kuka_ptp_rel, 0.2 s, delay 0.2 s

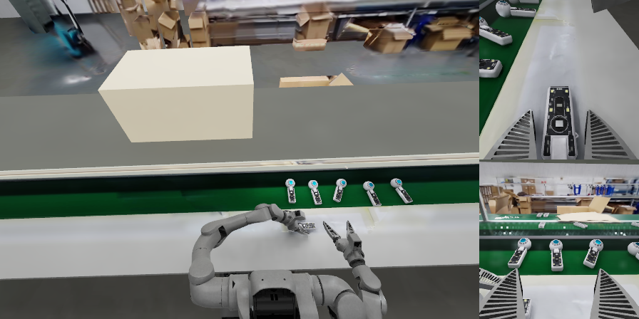R joints -137 -3 48 -150 36 -23 20, 344 -429 160, 93 -1 -36, -1 -100 0, 119. L joints 22 13 73 -99 -35 53 -21, 381 -298 26, 2 -71 -71, -100 -3 0, 82. Camera -82 78 1270, 63 1 -78, -2 -100 -3

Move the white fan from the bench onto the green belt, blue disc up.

L: PTP_REL {A1 0.00, A2 -0.01, A3 -0.03, A4 0.01, A5 0.12, A6 0.00, A7 -0.11}
L: GRIP(83.7)
